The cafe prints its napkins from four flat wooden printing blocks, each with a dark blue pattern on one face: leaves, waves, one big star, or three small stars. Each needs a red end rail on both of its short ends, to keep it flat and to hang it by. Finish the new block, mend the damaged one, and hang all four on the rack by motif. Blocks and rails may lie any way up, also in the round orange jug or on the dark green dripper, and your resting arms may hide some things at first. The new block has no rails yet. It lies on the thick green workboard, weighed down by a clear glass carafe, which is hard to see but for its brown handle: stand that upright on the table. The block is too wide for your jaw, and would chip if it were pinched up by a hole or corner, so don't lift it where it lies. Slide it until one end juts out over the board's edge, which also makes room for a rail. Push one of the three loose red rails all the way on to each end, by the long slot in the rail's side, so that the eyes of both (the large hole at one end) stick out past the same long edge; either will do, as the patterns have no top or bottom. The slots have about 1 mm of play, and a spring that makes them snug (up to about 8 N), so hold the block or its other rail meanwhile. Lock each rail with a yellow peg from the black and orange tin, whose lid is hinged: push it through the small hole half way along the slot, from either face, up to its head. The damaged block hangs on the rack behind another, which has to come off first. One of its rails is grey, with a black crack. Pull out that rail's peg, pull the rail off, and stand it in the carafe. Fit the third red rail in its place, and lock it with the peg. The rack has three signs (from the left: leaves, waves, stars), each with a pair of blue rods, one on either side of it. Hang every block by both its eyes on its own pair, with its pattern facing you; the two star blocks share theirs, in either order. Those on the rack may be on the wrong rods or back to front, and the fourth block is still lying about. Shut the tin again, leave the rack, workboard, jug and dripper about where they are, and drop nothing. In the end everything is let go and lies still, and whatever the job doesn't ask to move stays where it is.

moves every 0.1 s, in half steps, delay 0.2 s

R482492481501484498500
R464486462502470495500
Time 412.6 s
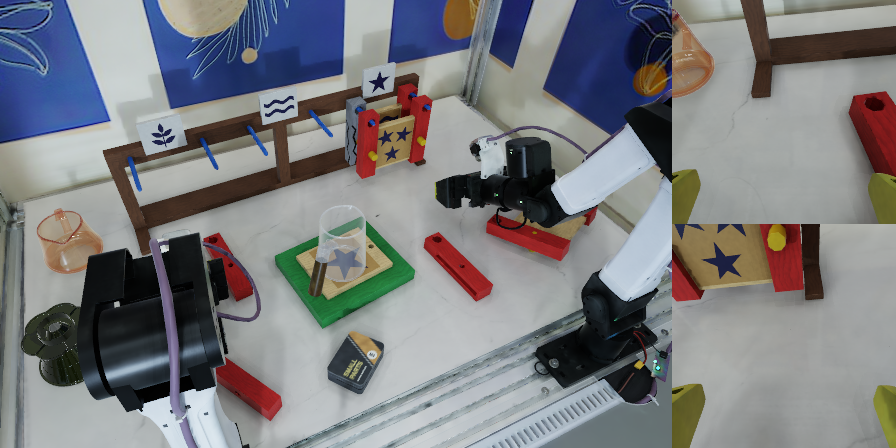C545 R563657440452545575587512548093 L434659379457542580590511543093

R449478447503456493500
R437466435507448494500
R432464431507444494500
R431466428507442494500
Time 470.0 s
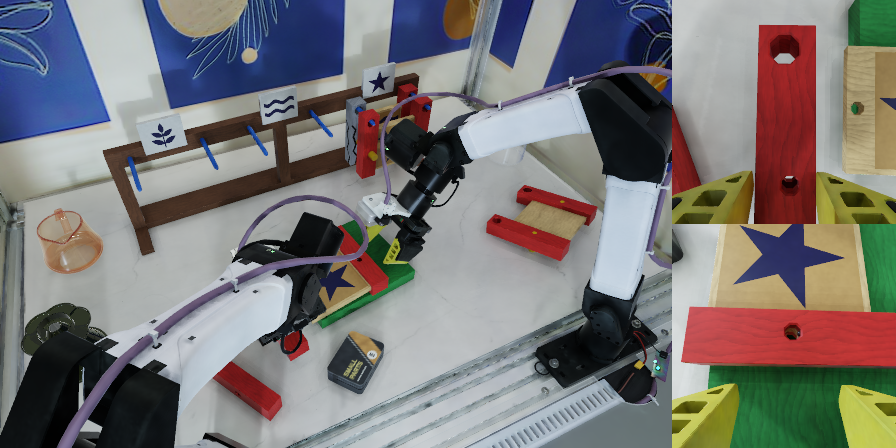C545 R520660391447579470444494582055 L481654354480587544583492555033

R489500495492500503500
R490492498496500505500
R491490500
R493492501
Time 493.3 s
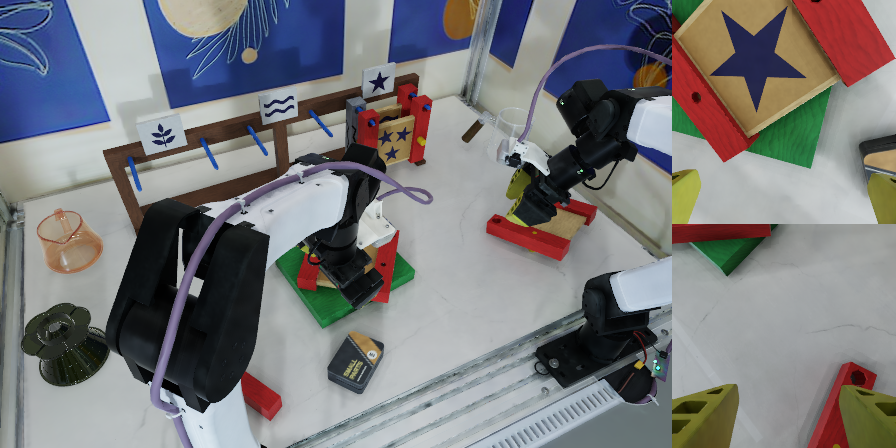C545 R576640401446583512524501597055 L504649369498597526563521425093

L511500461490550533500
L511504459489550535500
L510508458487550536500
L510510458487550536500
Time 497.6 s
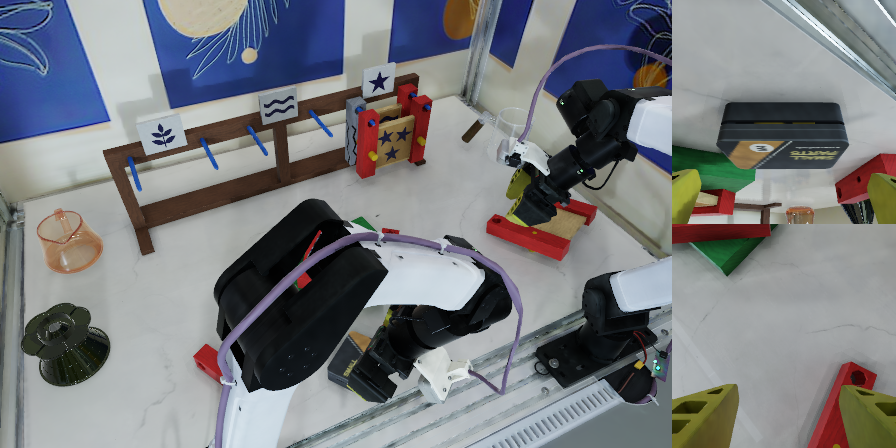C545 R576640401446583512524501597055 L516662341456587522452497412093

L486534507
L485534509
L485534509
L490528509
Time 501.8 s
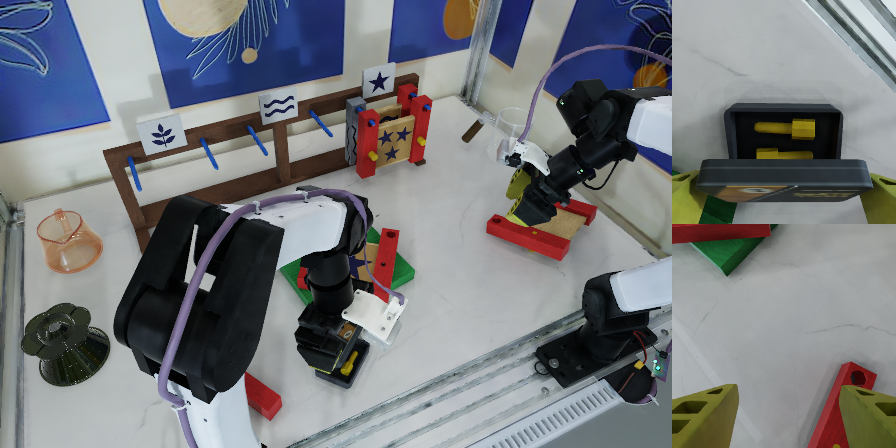C545 R576640401446583512524501597055 L506662346515598487456495410082

L528480491482508457500
L533480490488508467500
L533482490493506477500
L531482489494504480500
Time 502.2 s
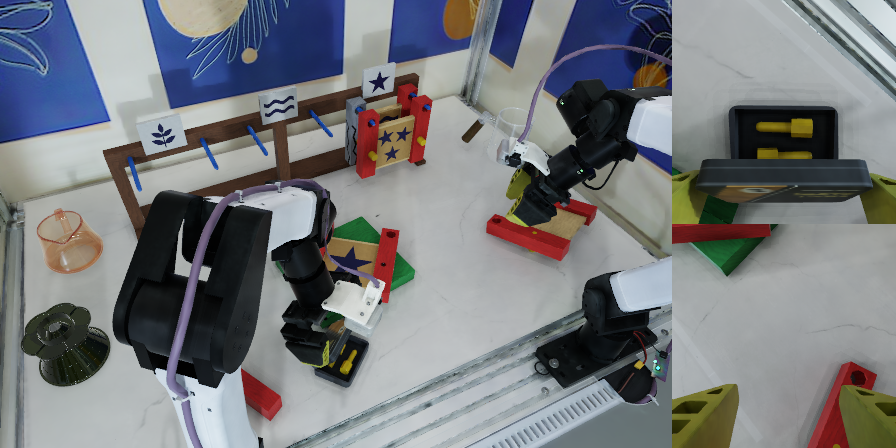C545 R576640401446583512524501597055 L504661347531593480455496411082

L530482491495502482500
L527482492495500482500
L524484495496500485500
L520488498497500488500
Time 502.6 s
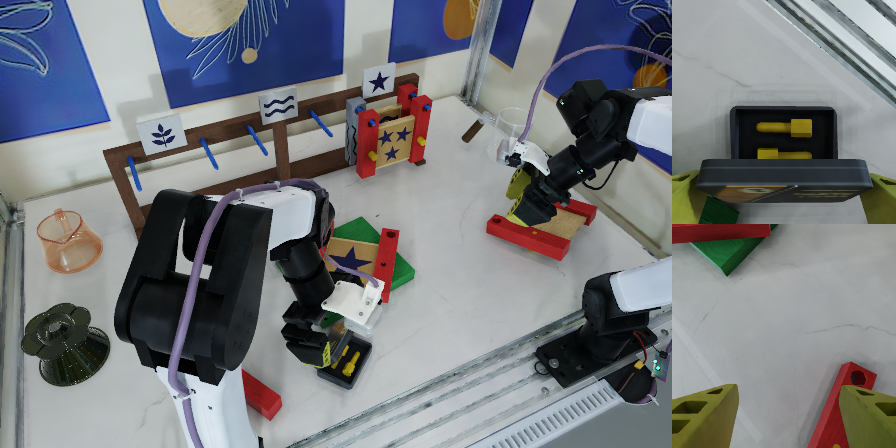C545 R576640401446583512524501597055 L505661346534591478454496412082

L515490500500500491500
L509496500
L504498500
hold
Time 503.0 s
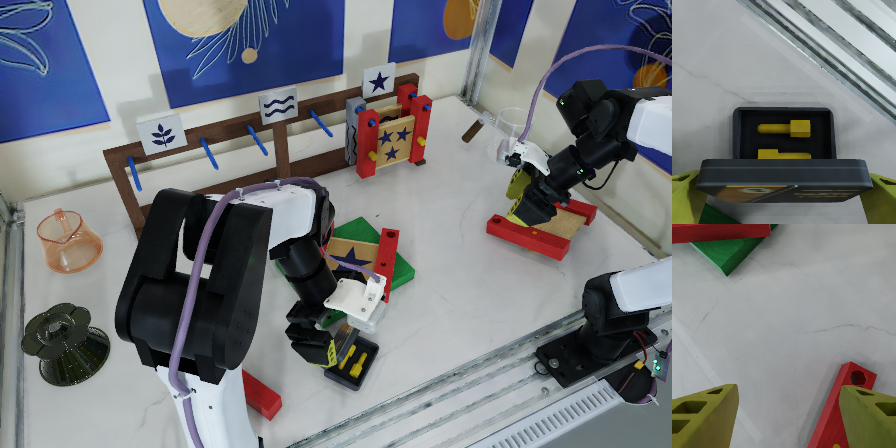C545 R576640401446583512524501597055 L508659346539589477454497411082

hold
hold
hold
L499500502502500501514
L499500502502500501512
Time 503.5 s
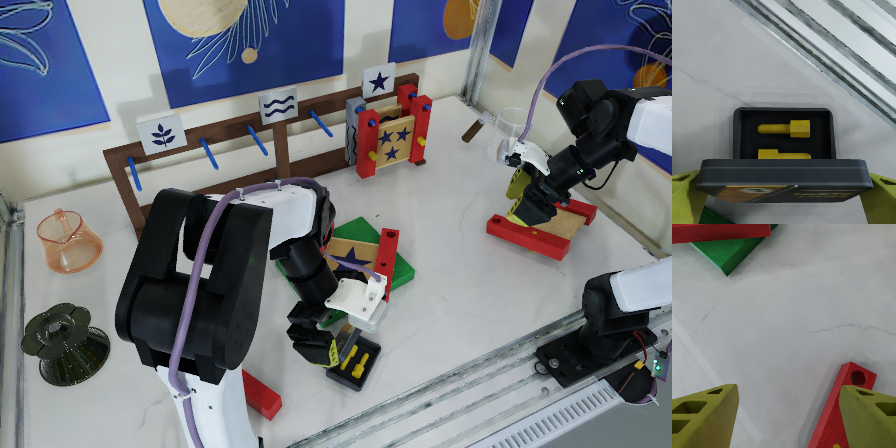C545 R576640401446583512524501597055 L508659345540589477454498411082

L499500502502500501508
hold
hold
hold
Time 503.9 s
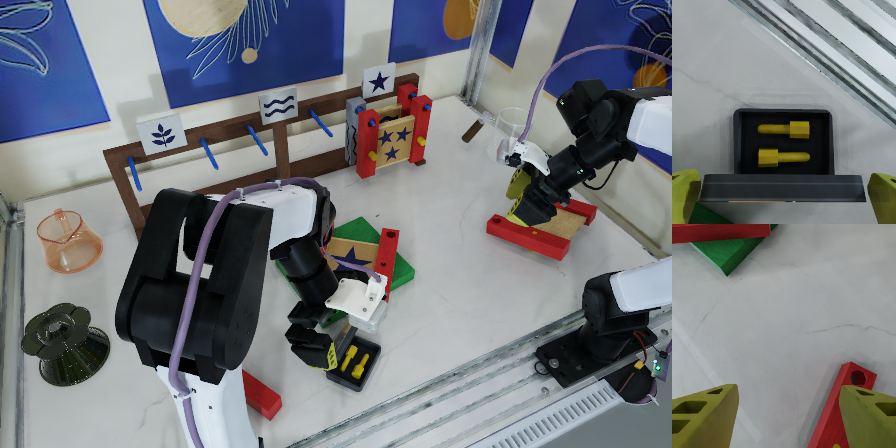C545 R576640401446583512524501597055 L508659345540589477453498412093

L497502501507500514500
L497504501514500528500
L497506503520500539500
L489504510526496546500
L480506515528492550500
L476508520532488551500
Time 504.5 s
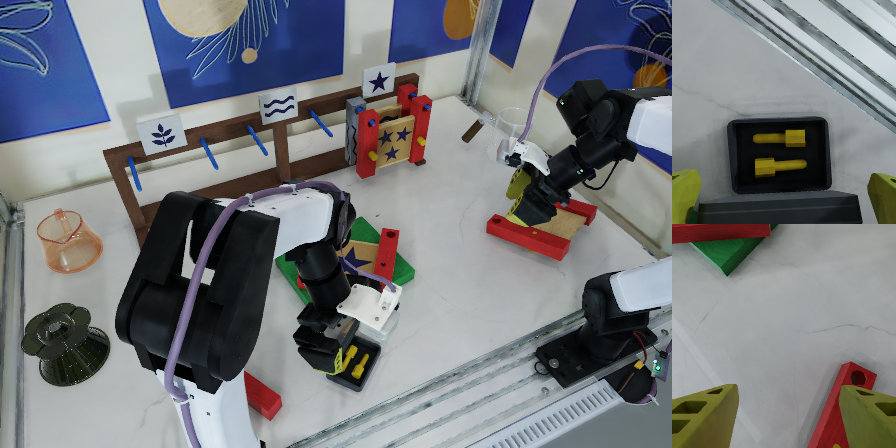C545 R576640401446583512524501597055 L511659343530593478449497414093

L476506524534488552500
L476504524535488550500
L475502526535488550500
L475500528537488551500
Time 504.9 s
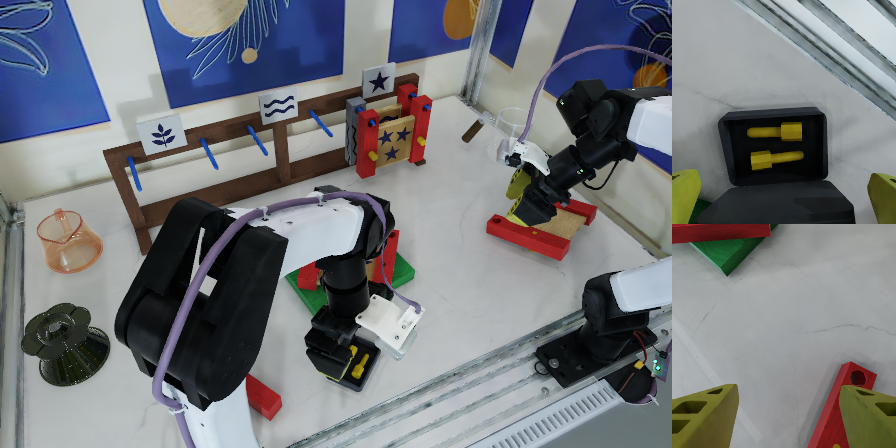C545 R576640401446583512524501597055 L511660342509599488448494415093

L476500529538488552500
L476500529538488552500
L475500526536488553500
L472500525535488555500
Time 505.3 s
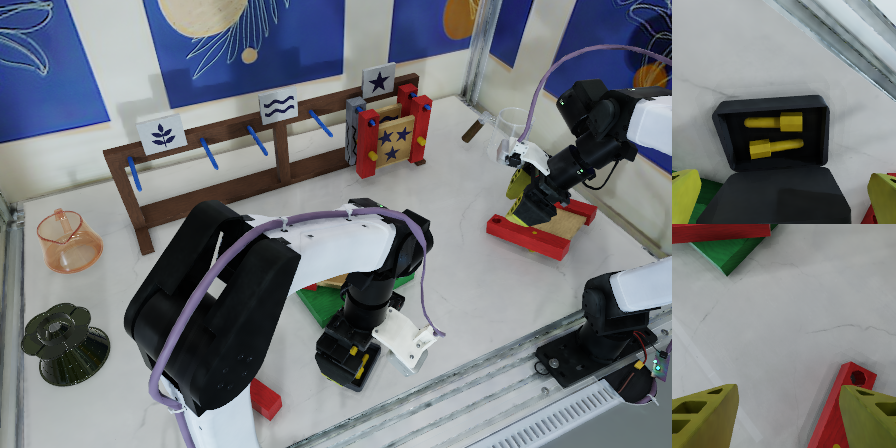C545 R576640401446583512524501597055 L511661342488599502448496415093

L470498524535488555500
L471494522537490555500
L471492522530490541500
L473488523522492529500
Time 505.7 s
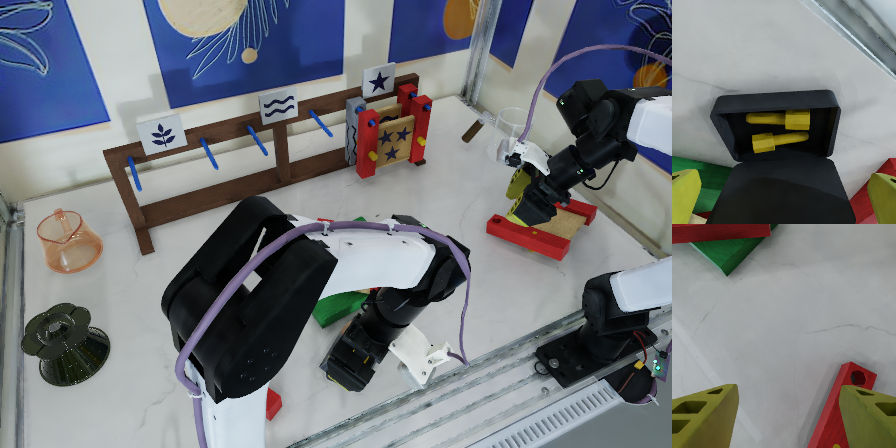C545 R576640401446583512524501597055 L511662343468594514449495414093

L473486523518492519500
L476490520515494515500
L478492516511496514500
L478494516511496514500
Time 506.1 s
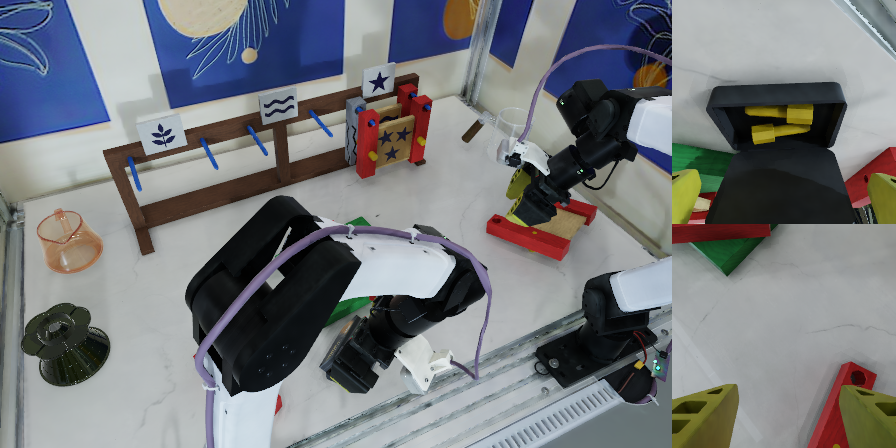C545 R576640401446583512524501597055 L511662343459589519451496413093

L481496514508498512500
L486498511507498510500
L492498508504498506500
L496498505
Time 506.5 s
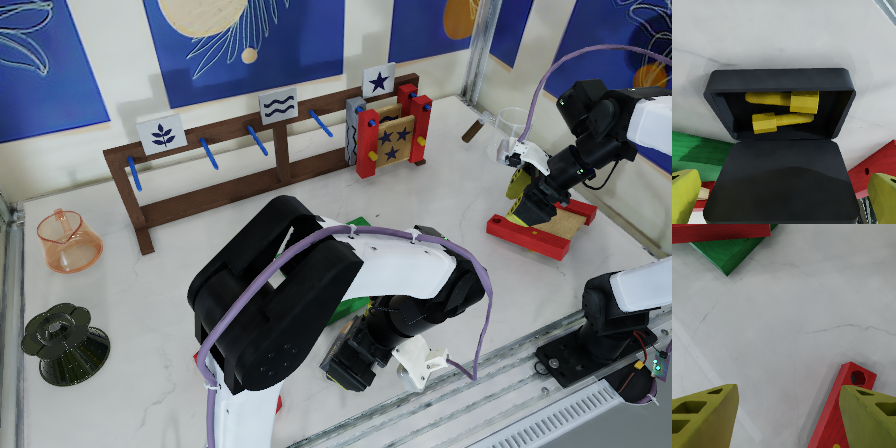C545 R576640401446583512524501597055 L509661345455587522452497412093

hold
hold
hold
hold
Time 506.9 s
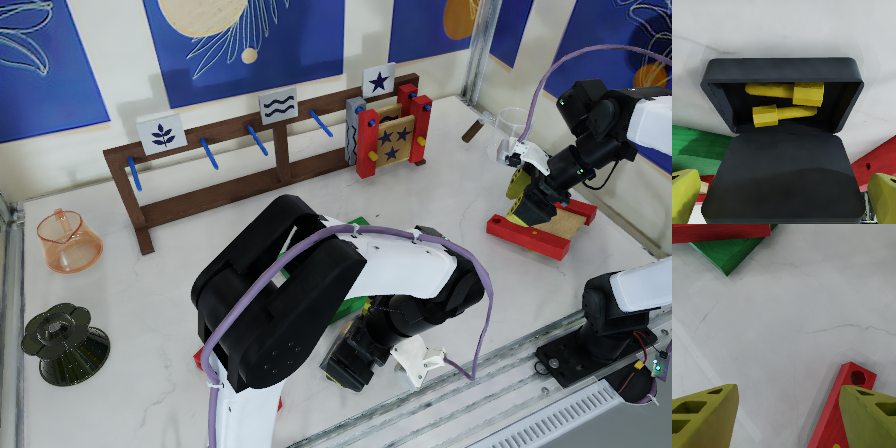C545 R576640401446583512524501597055 L508661345453585523453498412093

hold
L501500498498500499495
L501500498498500499495
L501500498498500499491
L501502498498500499491
L501502498498500499491
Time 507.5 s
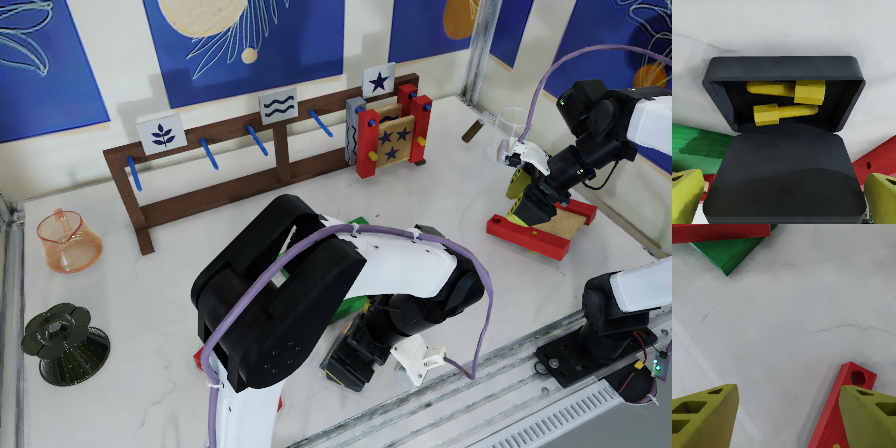C545 R576640401446583512524501597055 L508661346453585523453498412087

L501502498498500499493
L501502498498500499495
L501502498498500499495
L498498499494500489506
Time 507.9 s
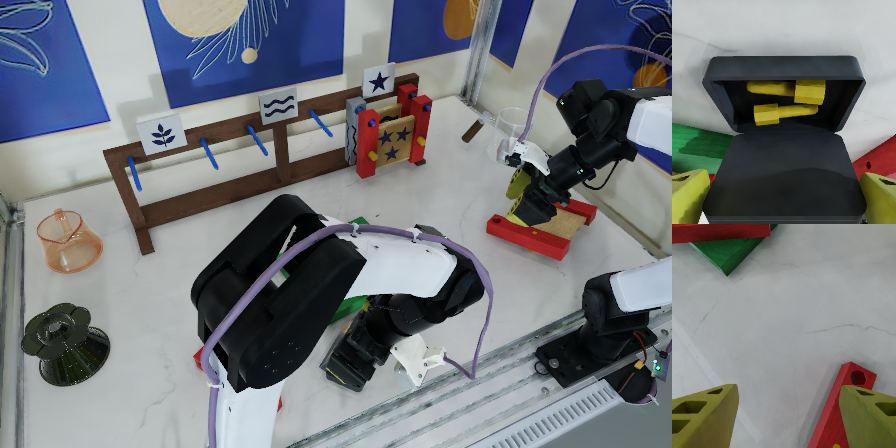C545 R576640401446583512524501597055 L508661346453585523453498412082

L495494502487500479500
L492492503483502469500
L497492503480504461500
L503492499482508457500
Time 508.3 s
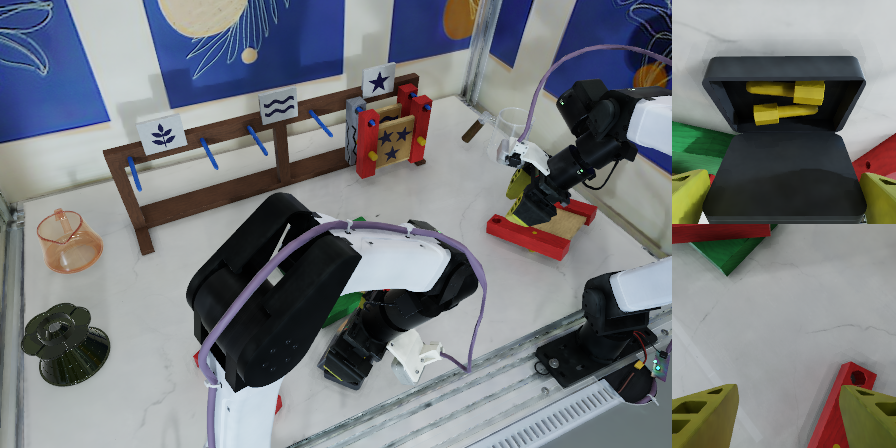C545 R576640401446583512524501597055 L506660347455587519455497411082

L507494499482510455500
L510494498484510456500
L511494500485510454500
L511494500485512454500
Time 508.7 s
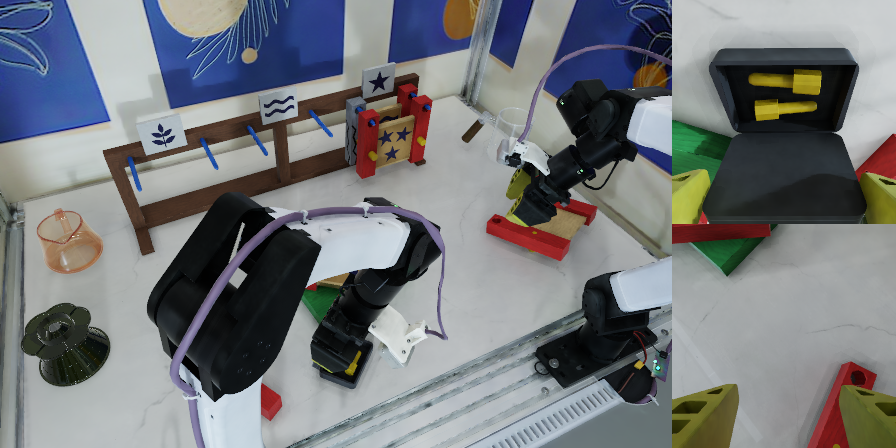C545 R576640401446583512524501597055 L503659348469595509458495410082

L511494500486512452500
L512496499486512452500
L513496499486512452500
L513496499488512453500
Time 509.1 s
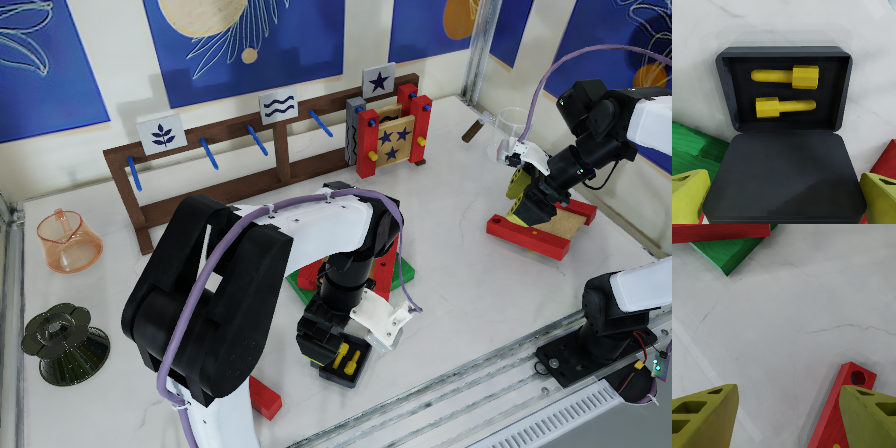C545 R576640401446583512524501597055 L501659349487599499458494409082

L514496497488510453500
L514496497488510453500
L517498496486510452500
L520500494490512463500
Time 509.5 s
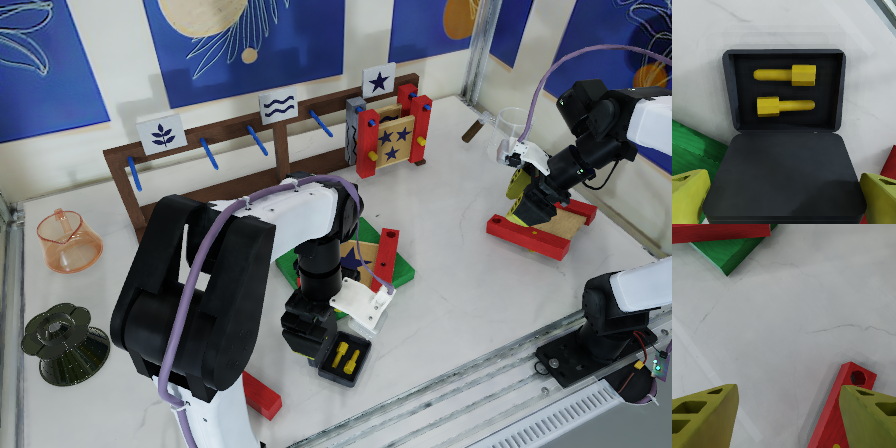C545 R576640401446583512524501597055 L499659350506599491458494409082

L526500490492512473500
L529496489496512479500
L526494490499508482500
L522494490497508486500
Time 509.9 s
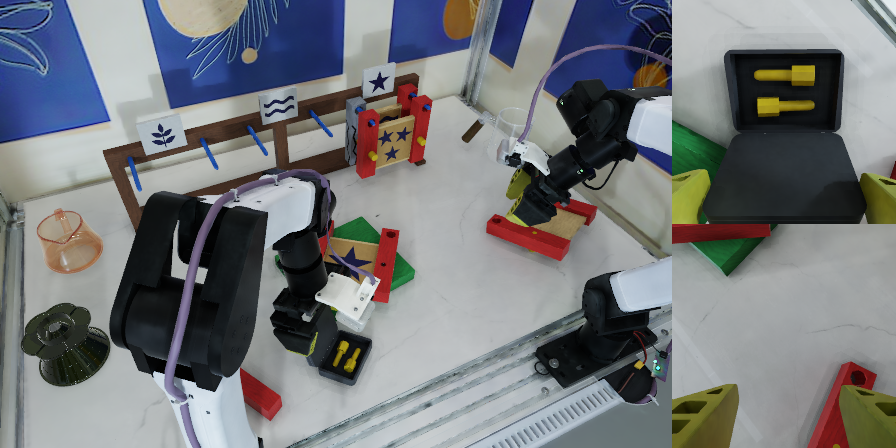C545 R576640401446583512524501597055 L498659350517598486456495410082

L519496491499506487500
L517496492498504490500
L511498494499502493500
L507498494
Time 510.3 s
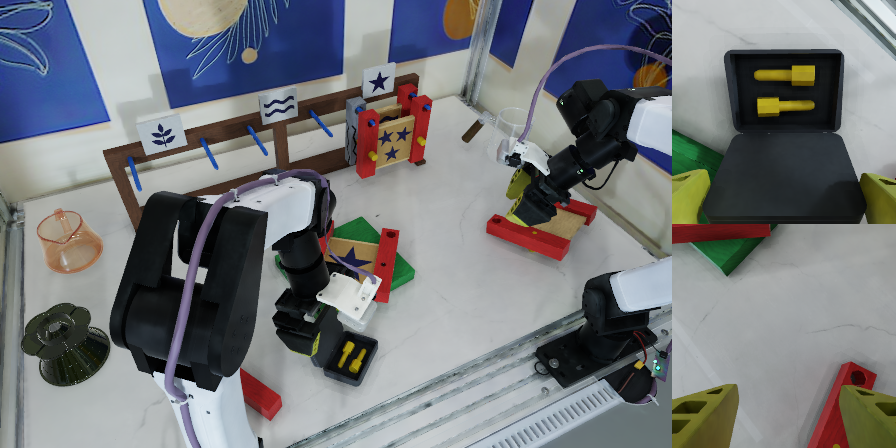C545 R576640401446583512524501597055 L500659350522597485454497411082

L502500496
hold
hold
hold
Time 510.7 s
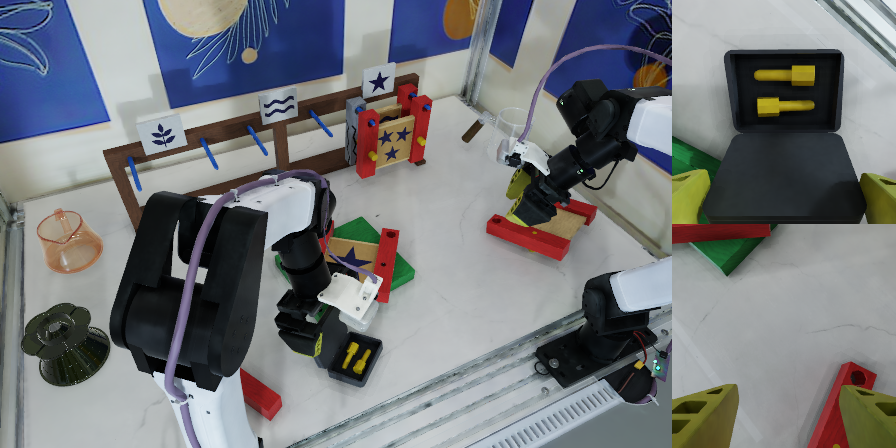C545 R576640401446583512524501597055 L501659349524596484453497412082

hold
hold
L499498502502500501514
L499498502502500501512
L499498502502500501508
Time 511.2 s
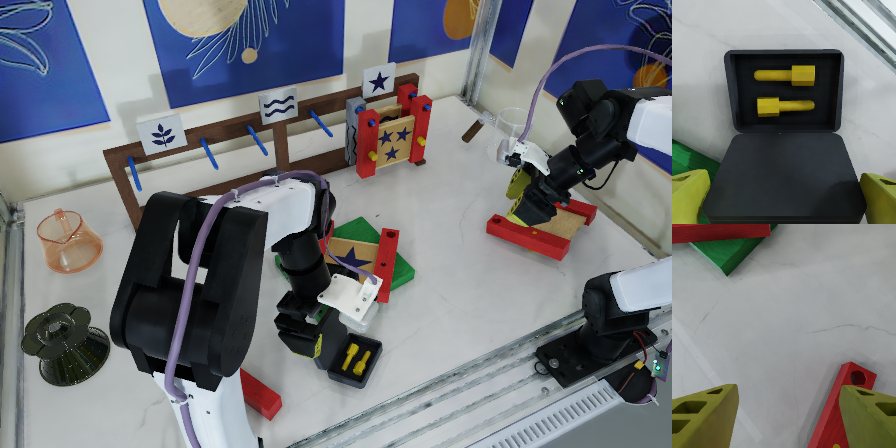C545 R576640401446583512524501597055 L501659349524596484453497412084

hold
hold
hold
hold
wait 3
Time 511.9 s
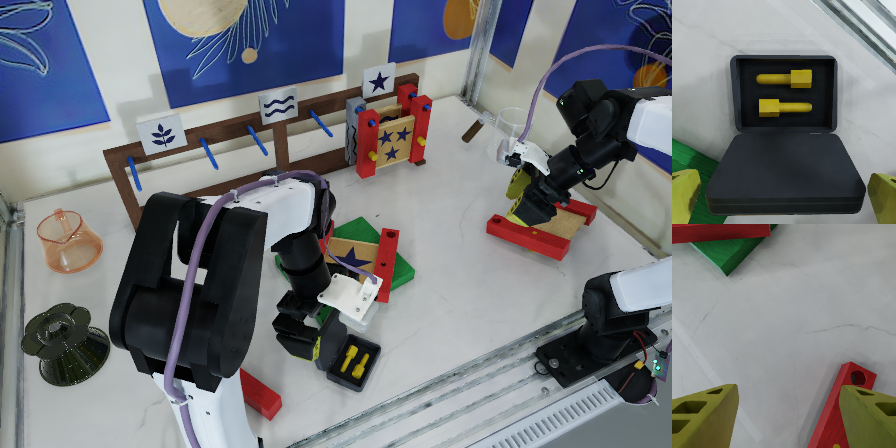C545 R576640401446583512524501597055 L501659349524596484453497412093

hold
L499476502
L499454502
L499432502501496503500
L499420502501494503500
L502444496499478508500
L503472493497462512500
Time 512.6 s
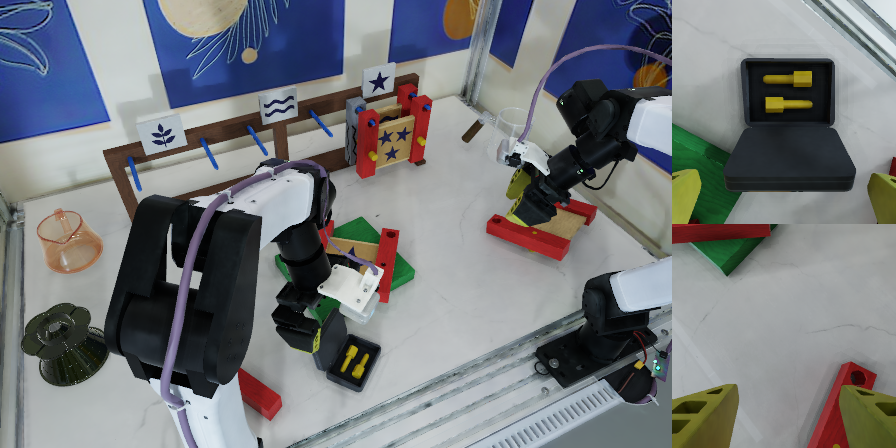C545 R576640401446583512524501597055 L501652350525596486453499412093

L504496491497452516486
L503508497498444519486
L501516503500440520478
L503518512505438519485
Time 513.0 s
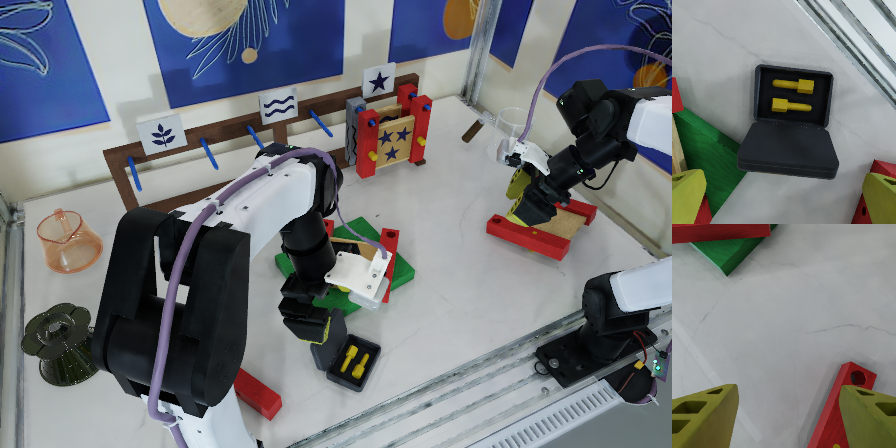C545 R576640401446583512524501597055 L503647349523597490466498406083

L505516519507438518478
L506514522509438519485
L505514524512436518478
L505516524512436518485
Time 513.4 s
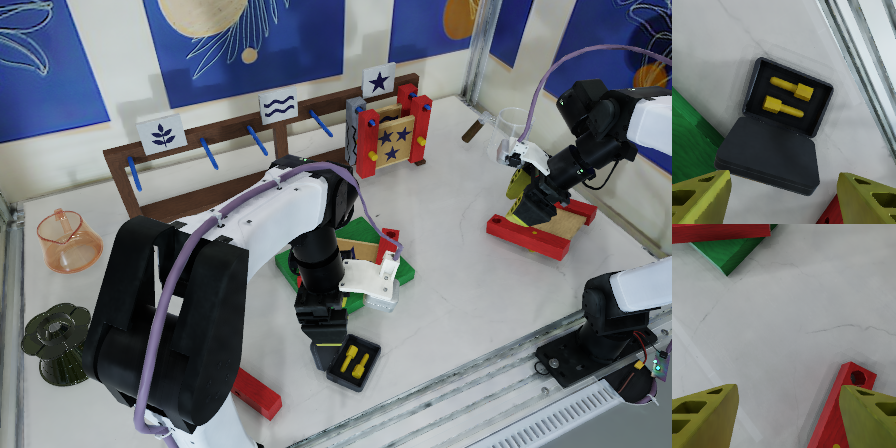C545 R576640401446583512524501597055 L504649347517598493491494401054

L505514524512436518478
L506512527512436518485
L505514524514436519493
L505516524512436518500
